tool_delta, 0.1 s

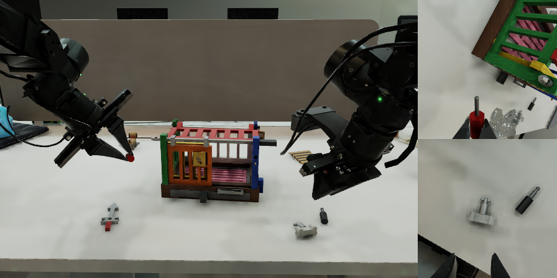R 176 246 476, -22 89 40, 87 0 48, 30. L -149 228 588, 56 77 30, 66 -63 39, 11. Camera 343, 0 32 95, 100 0 0

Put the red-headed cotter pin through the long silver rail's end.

R500500500500500500499 L508520490479495464489
